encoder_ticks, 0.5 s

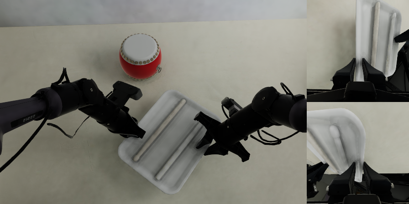R joints 8 99 -43 45 47 14, 220 -127 71, -12 47 -88, -55 -77 -33, 20. L joints -30 103 -55 -40 40 36, 263 65 70, -1 -47 -88, -54 -74 40, 19. Camera 17 6 706, 47 1 -88, 2 -100 0
2144,3174,1555,2564,2579,2211,20,1709,3220,1423,1591,2505,2457,19

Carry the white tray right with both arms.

1983,3257,1462,2413,2717,2000,0,1504,3224,1451,1635,2314,2074,0
